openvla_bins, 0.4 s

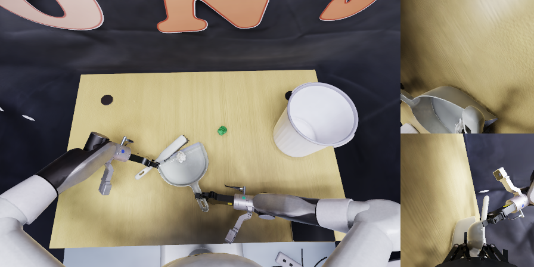R -5 243 883, -98 -8 18, -11 -54 -84, 12. L -186 120 929, 61 32 73, -67 -28 68, 19. Camera 982, 0 -35 -94

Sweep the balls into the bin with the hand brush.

128 128 128 128 128 128 0 139 139 124 128 128 128 2
